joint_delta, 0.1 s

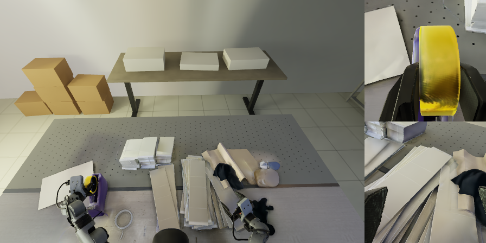R joints -3 -46 -60 -40 30 75 65, 245 -250 194, 84 47 -28, 51 -86 7, 82. L joints -61 77 -3 50 -11 54 -55, 344 443 175, 81 6 -59, 8 -100 1, 28. Camera -47 -27 1015, 70 -1 -72, -3 -100 -1

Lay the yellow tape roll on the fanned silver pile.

R472508578500493409498495 L615529568367451514501484
